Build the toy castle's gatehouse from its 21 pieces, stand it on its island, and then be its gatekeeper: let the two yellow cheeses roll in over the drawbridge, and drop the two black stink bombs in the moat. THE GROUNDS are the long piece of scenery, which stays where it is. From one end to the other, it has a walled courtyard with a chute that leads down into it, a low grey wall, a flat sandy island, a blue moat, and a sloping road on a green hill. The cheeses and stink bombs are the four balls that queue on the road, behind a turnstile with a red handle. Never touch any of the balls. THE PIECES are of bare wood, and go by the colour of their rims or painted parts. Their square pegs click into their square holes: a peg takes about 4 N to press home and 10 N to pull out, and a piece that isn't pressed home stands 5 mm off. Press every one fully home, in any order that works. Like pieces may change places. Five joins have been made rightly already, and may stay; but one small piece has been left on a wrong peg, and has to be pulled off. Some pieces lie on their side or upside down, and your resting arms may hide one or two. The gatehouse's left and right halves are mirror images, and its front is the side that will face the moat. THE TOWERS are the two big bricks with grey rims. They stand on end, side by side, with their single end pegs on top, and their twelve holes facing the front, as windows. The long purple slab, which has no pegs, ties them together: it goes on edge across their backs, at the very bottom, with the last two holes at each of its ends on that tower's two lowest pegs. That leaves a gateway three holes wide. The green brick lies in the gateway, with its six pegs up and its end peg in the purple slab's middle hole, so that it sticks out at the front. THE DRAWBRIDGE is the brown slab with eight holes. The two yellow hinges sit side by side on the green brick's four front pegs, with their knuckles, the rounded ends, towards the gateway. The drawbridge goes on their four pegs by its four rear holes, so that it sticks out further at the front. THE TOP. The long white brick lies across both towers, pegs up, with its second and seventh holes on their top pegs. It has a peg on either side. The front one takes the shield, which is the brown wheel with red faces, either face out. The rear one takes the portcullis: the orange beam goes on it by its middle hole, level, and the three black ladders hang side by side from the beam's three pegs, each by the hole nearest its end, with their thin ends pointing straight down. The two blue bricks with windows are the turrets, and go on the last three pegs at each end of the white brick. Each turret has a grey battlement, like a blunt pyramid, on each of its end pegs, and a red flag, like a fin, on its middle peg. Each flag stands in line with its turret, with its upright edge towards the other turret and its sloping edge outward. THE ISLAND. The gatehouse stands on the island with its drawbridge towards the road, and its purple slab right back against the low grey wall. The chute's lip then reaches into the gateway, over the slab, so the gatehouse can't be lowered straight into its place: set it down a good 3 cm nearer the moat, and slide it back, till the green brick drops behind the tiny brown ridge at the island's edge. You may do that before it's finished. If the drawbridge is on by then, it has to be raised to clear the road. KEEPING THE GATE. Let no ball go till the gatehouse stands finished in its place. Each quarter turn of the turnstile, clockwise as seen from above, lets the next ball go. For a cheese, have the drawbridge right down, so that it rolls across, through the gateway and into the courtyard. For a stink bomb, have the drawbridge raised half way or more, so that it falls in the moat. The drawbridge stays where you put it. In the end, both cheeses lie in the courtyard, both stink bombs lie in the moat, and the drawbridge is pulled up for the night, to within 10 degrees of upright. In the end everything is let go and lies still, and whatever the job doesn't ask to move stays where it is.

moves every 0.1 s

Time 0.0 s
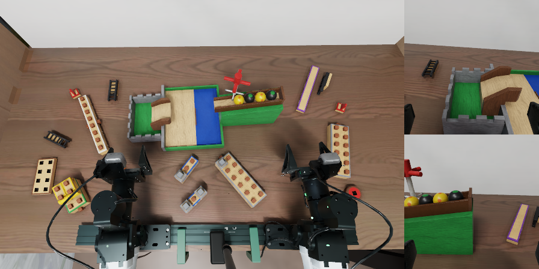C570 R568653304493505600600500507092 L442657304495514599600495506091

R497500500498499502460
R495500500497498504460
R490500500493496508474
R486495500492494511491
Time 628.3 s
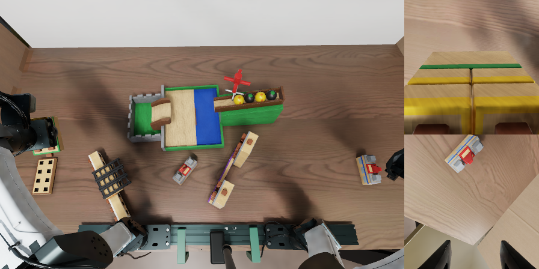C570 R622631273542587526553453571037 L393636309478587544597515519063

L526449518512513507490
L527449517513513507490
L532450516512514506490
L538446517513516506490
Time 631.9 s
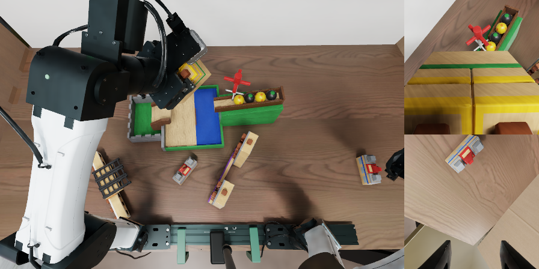C570 R622631273542587526553453571037 L490601325545574549557518420063

L537489486502513497490
L536489485502513497490
L538490484502513498490
L545493481501515498490
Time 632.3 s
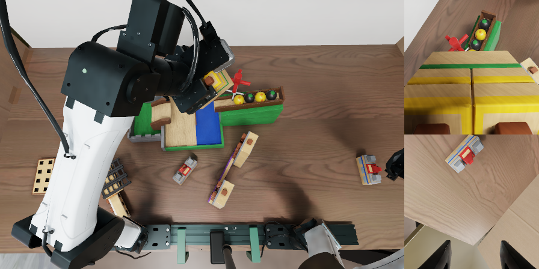C570 R622631273542587526553453571037 L502604322550576541547516413063

L534492484501512498490
L532494483501511498490
L535494481501512499490
L542496478501514499490
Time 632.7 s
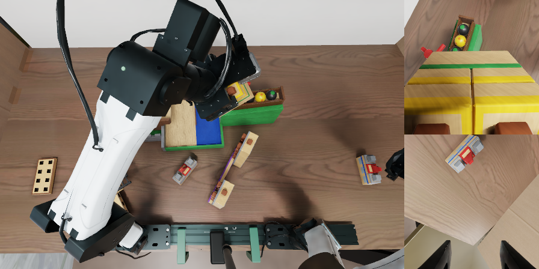C570 R622631273542587526553453571037 L513608318552579532536514408063

L532495483501511498490
L529497483501511499490
L531497481501511499490
L538500477501514500490
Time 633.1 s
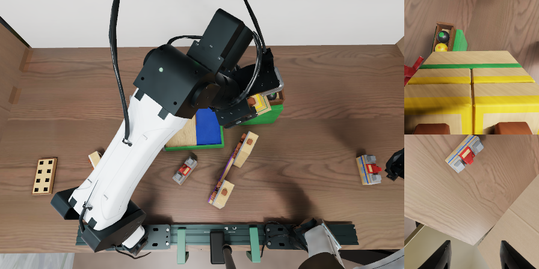C570 R622631273542587526553453571037 L523613314553581524526511404063

L530498481501511500490
L528500481502511500490
L529500480502511500490
L534504476502513500490
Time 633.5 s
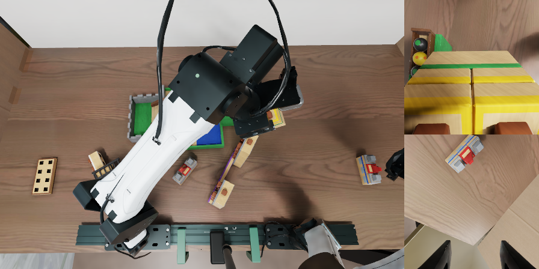C570 R622631273542587526553453571037 L532618309551585516517509402063

L528501481502511500490
L527503481502511500490
L528504481503512500490
L532507476503513501490
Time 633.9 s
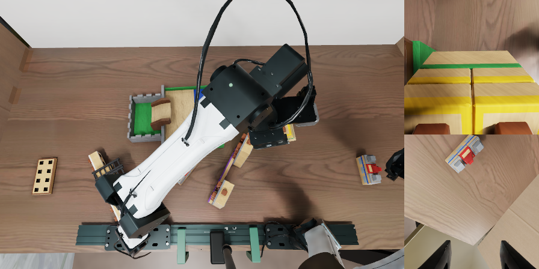C570 R622631273542587526553453571037 L540626304547588509507507400063

L526502481503511500490
L525504482503511500490
L525505482503511500490
L529510477503513501490
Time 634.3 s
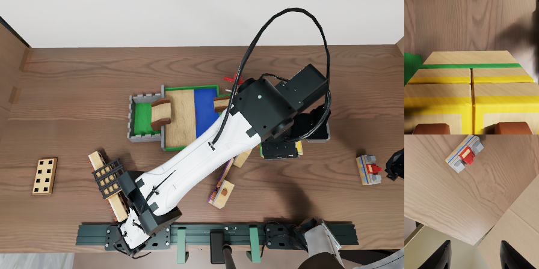C570 R622631273542587526553453571037 L547633298542591504498505400063

L525505481503511500490
L523507482503511500490
L523508483504511500490
L525514479504513501490
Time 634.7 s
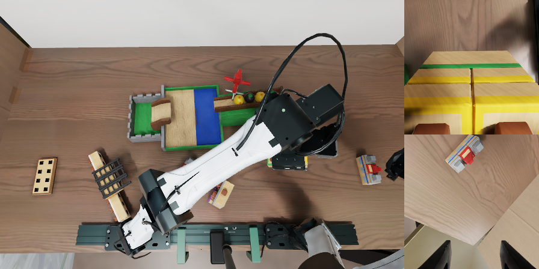C570 R622631273542587526553453571037 L553641293537593500489505401063

L521510481503511501490
L518515483503511502490
L517519484503511503490
L518525483503513504490
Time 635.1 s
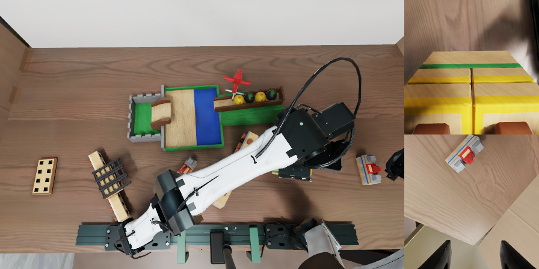C570 R622631273542587526553453571037 L558650289531595499481505402063

L514521484502511504490
L511525486502511505490
L508528489503511506490
L508535488503512507490
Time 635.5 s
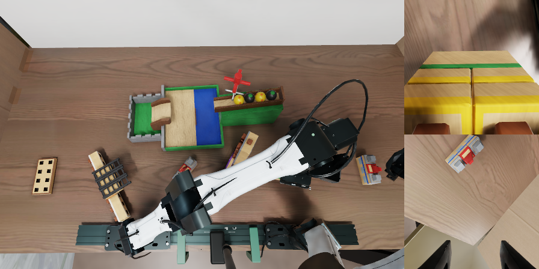C570 R622631273542587526553453571037 L561660286524597498473504404063

L507528489502511506490
L503528493502511506490
L500529497503511506490
L498534499504512508490
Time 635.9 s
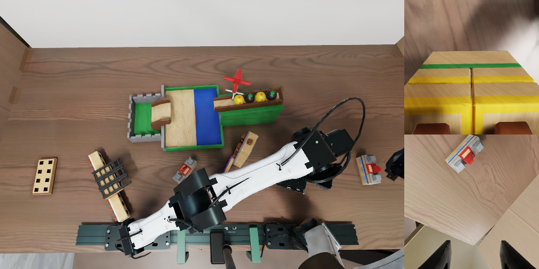C570 R622631273542587526553453571037 L561672286515599498465503406063

L498527498503510507490
L495527502503510507490
L494525506503510506490
L492526508502509506490
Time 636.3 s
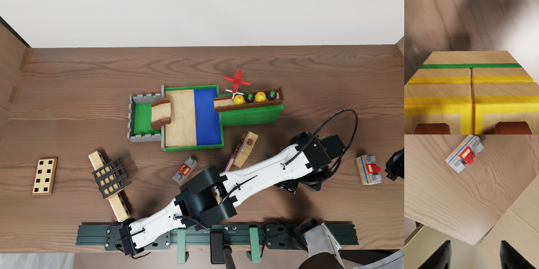C570 R622631273542587526553453571037 L559683287506600499459501409063

L493521506502508505490
L493517507501507504490
L494512509502505502490
L494511509501505502490
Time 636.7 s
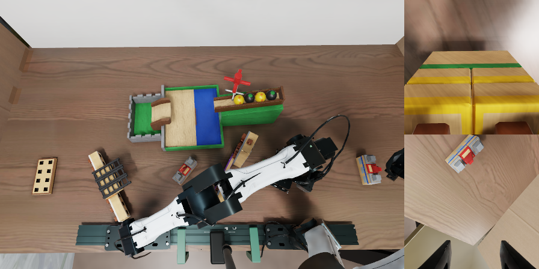C570 R622631273542587526553453571037 L556689289501600500455500411063

L494510507501504502490
L496508505501504501490
L498505503501504501490
L499504502500503500490
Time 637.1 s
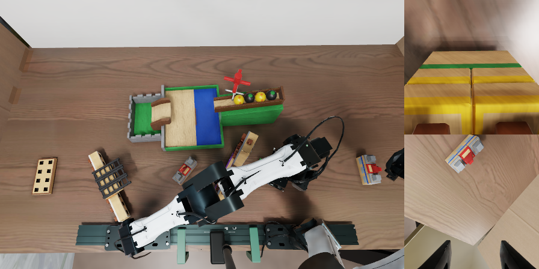C570 R622631273542587526553453571037 L555693291499600501453500411063

L501504501
L501506501
L500507500
L500505500
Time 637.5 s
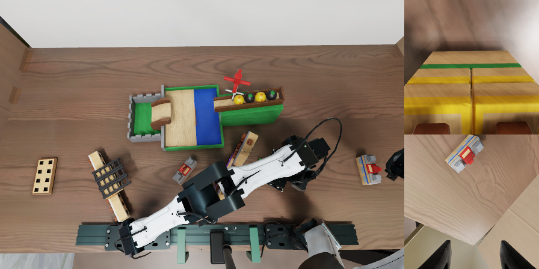C570 R622631273542587526553453571037 L555695291499600501453500412063

L500502500
hold
L501498501
L501498501
L501498501
L502498500
L501498500
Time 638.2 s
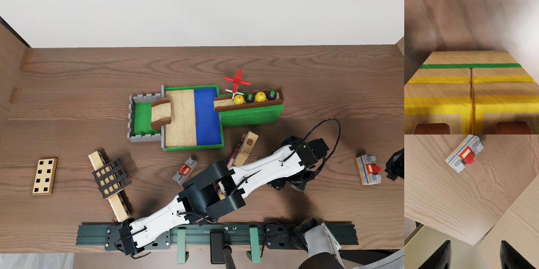C570 R622631273542587526553453571037 L554696291499600501453500412063

L502498500
L502498500
L502498500
L502498500
L502498500
L502498500
L502498500
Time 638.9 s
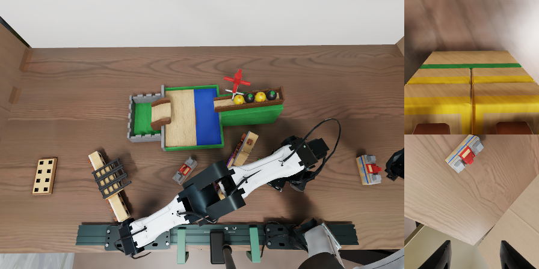C570 R622631273542587526553453571037 L554696291499600501452500412063

L502498500
L502498500
L502498500
L502498500
L502498500
L502498500
L502498500
L502498501
L501498501
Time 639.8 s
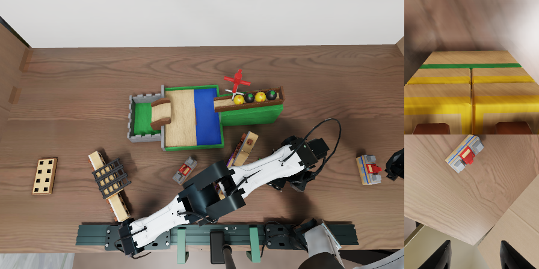C570 R622631273542587526553453571037 L555696291499600501452500412063

hold
hold
hold
L501499500500500500528
L501499500500500500528
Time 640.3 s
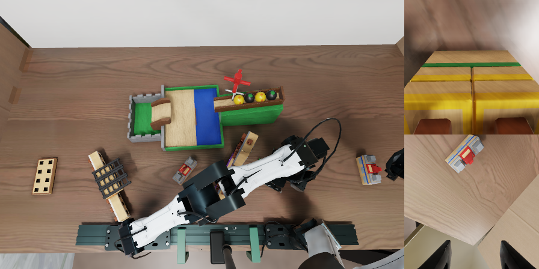C570 R622631273542587526553453571037 L555695291500600501452501412081

L500499500500500500516
hold
L498502499
L498502499
L498502499
L498502499
L498502499
L498502499
L498502499
L498502499
L498502499
L498502499
L498502499
L498502499
L498502499
L498502499
L498502499
L498502499
L498502499
L498502499
L498502499
L498502499
L498502499
L498502499
L498502499
L498502499
L498502499
L498502499
L498502499
L498494499
L498486499
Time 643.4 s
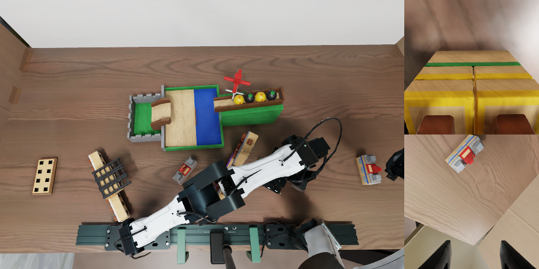C570 R622631273542587526553453571037 L554695291498600500452499412089

L501471500
L506457503501500497500
L509464504502500496500
L516466503500500491500
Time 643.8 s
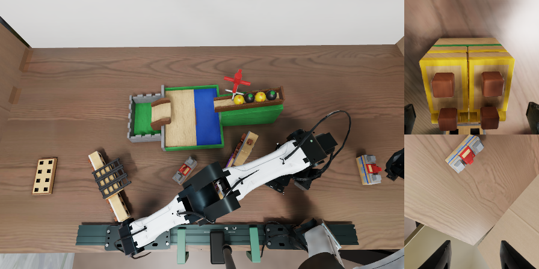C570 R622631273542587526553453571037 L554685291498600500452499412089

L521464501497500488500
L523463500495500486500
R498504501499500502500 L517461502494500485500
R497508503499499503500 L508462504493501486500
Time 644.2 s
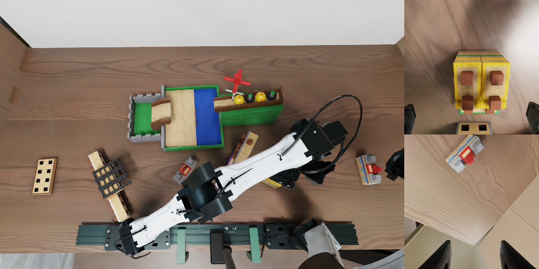C570 R622632273542587526553453571037 L559674292511599495452501412089

R496512504499498505500 L503459506493501487500
R493519505499497508540 L498451509495501486500
R491523508500496510540 L493448511497502486500
R489525510501495512530 L487448510498502487500
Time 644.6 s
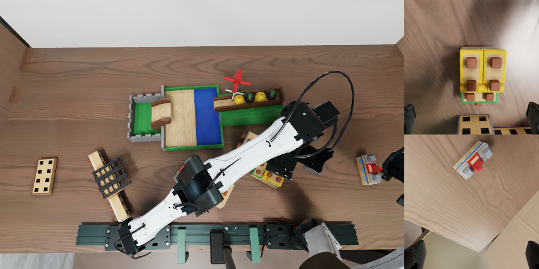C570 R621637274536590525555458572080 L556666296518598487453497412089

R486528512501494514513 L483444512500502486500
R483530513502493515506 L478443512502502487500
R481531514502492516500 L473448510502502489500
R479530514502491516500 L467460508501502493500
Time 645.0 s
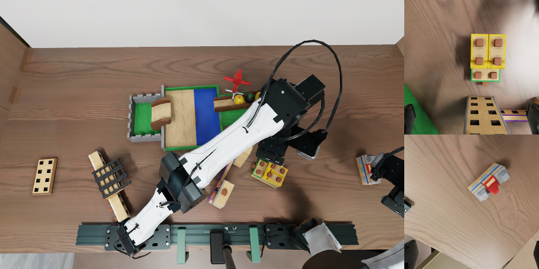C570 R616646276521594526558466574089 L549653302528595488454503411089

R478529514503491517500 L464469507501502496500
R477529514503492517500 L463472506502502497500
R475528514503492517500 L461474504503502498500
R474527513504492517500 L458476502503501499500
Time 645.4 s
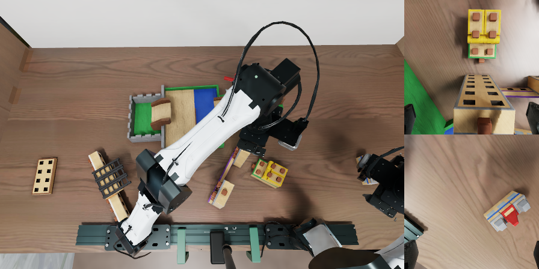C570 R610655278503596528558476578089 L536647306529595489454503411089

R474525513504493516500 L457478501504501500500
R473524512504493517500 L456485499504501502500
R472523512505494517500 L455490498505502504500
R471523511505494517500 L454493498505502505500
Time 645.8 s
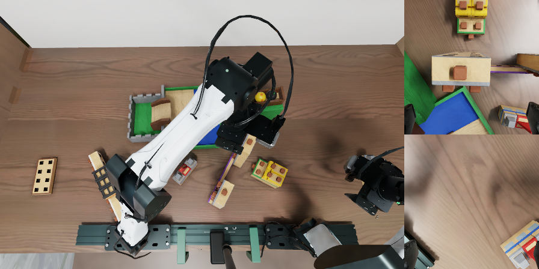C570 R602663279486595529558484580089 L522645306525596489455502411089

R469522511505494517500 L454498497506502508500
R468521510505494518500 L454502496507502510500
R469519510505495517500 L457504495507502510500
R465519509506495518500 L461507497508502511500
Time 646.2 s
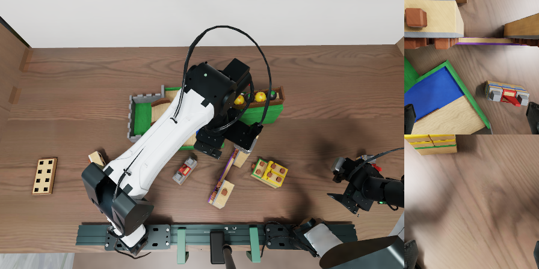C570 R593671280469590530557493582089 L508648305515599491454499411089

R460520508507495520500 L463509497508502512500
R466515507506496518500 L471506498507502510500
R466513508506496517500 L477504500507502509500
R466512508507496515500 L482501501507502507500
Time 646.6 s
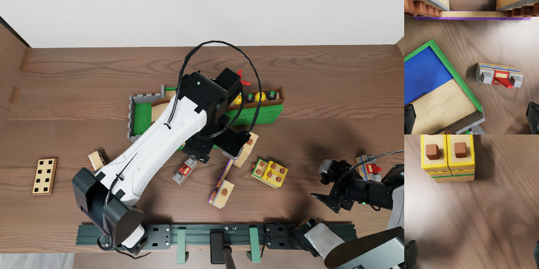C570 R583677281454583532554499584089 L500652303504600494453496412089

R465512505506496516500 L484501500506502506500
R476507505505498512500 L489498500506501504500
R480505506505497509500 L493495500505501502500
R481505506505497507500 L495494500505500501500
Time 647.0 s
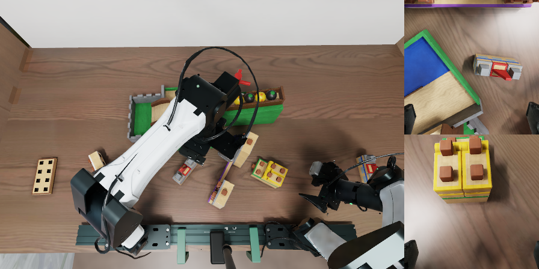C570 R576681282445577533552501585089 L497653303499600496452496412089

R480506504505497507500 L497494500504500500500
R483505504504497506500 L497494500504500500500
R485504504504498506500 L498494500504500499500
R487502503503498505500 L498494500504500499500
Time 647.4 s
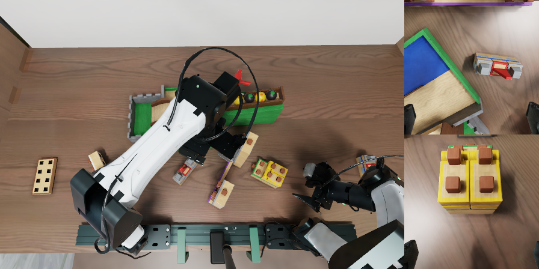C570 R572683282442574533549500587089 L497653304499600496452496412089

R488503503502499505500 L498494499503500499500
R489503505502499504500 L497494499503500500500
R489504505501500503500 L498494499503500500500
R490503504500500504500 L498494499503500499500
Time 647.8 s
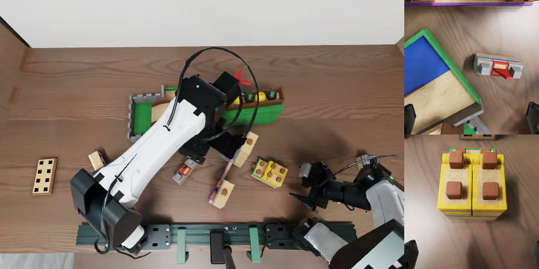C570 R570685283441573533547498588089 L497653304499600496452496412089

R492501502500501504500 L498494499503500500500
R494499502500501504500 L497494499503500500500
R494499502500501504500 L498494499503500499500
R494499502501501503500 L498494499503500499500
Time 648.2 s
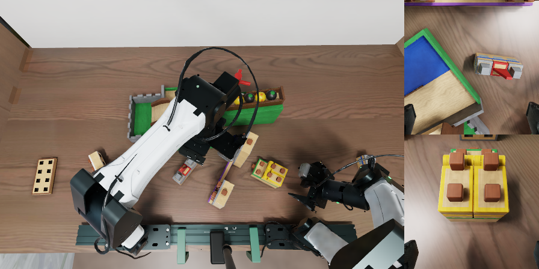C570 R570685283440573533548499588089 L497653304499600496452496412089

R494499502501501503500 L497494499503500500500
R495499502501501503500 L497494499503500500500
R495498503501501503500 L498493499503500499500
R495498503 L498494499503500499500
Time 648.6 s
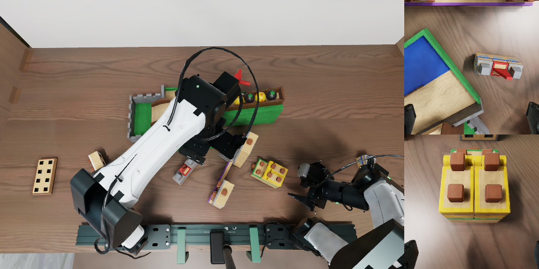C570 R570685283440573533548499588089 L497653304499600496452496412089

R496498503 L498494499503500500500
R496498502 L498494499503500500500
R496498502 L498494499503500499500
R496498502 L498494499503500500500
R496498502 L497494499503500500500
R496498502 L498494499503500500500
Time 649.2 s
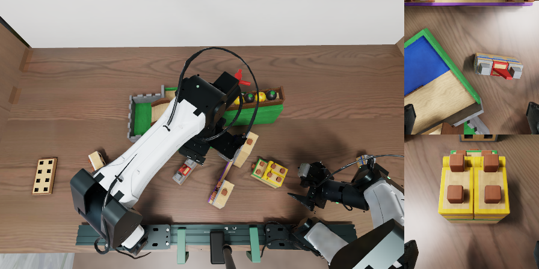C570 R569685283440572534548499588089 L497653304499600496452496412089

R496499502 L498494499503500500500
R497499502 L498494499503500499500
R498500501 L497494499503500499500
L497494499503500500500
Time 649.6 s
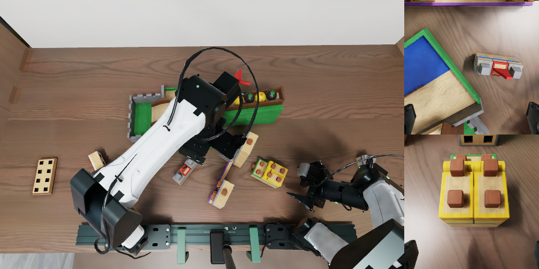C570 R569685283439571534548499587089 L497653304499600496452496412089

L498494499503500500500
L498494499503500500500
L498494499503500500500
L497494499503500499500
L498494499503500499500
L498494499503500500500
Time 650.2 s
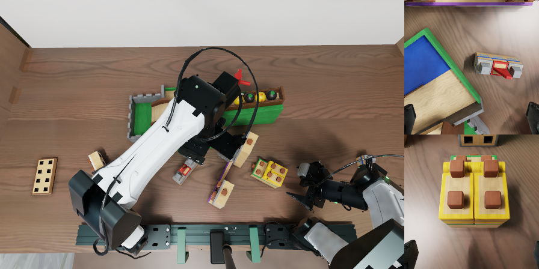C570 R568685283439571534549499587089 L497653304499600497452497412089

L498496499
L498496499
L499496499
L499496499
R495505503 L499496499
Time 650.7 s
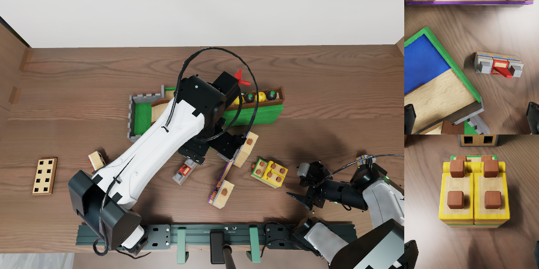C570 R568685284439571535548499588089 L497653304499600497452497412089

R490510506 L499496499
R483515507 L499496499
R481516507498502502500 L499496499
R485511504496503503500 L499498499
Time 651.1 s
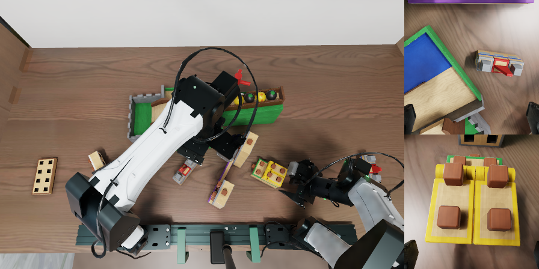C570 R563690286439572534545496589089 L497651304499600499452499412089

R487509503496504504500
R490509505497504502500
R489509504497503502500
R492507502496503503500
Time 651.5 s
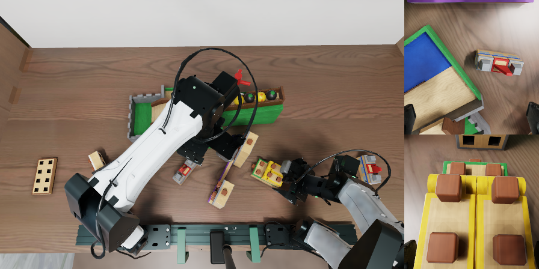C570 R560694288439571535546496589089 L496652304499600499452499412089

R494506502496503502500
R494506502497502502500
R494507501497502502500
R494507500497502502500
